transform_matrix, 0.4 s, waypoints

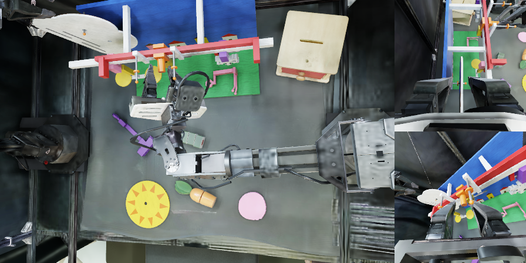R 158 4 314, 93 26 -27, 3 -77 -64, 35. L 274 205 409, 0 -56 -83, -100 -4 3, 24. Camera 1 -209 875, 5 23 -97, 1 -97 -23
right matrix: 0.374 0.028 0.927 0.158 -0.588 -0.766 0.261 0.004 0.717 -0.642 -0.270 0.314; gripper: 0.035
left matrix: 0.047 -0.999 -0.002 0.274 -0.831 -0.038 -0.555 0.205 0.555 0.028 -0.832 0.409; gripper: 0.024

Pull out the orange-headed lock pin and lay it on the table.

right matrix: 0.373 0.027 0.928 0.161 -0.587 -0.767 0.258 0.004 0.718 -0.641 -0.270 0.314; gripper: 0.034
left matrix: 0.045 -0.999 -0.003 0.274 -0.831 -0.036 -0.555 0.205 0.555 0.027 -0.832 0.409
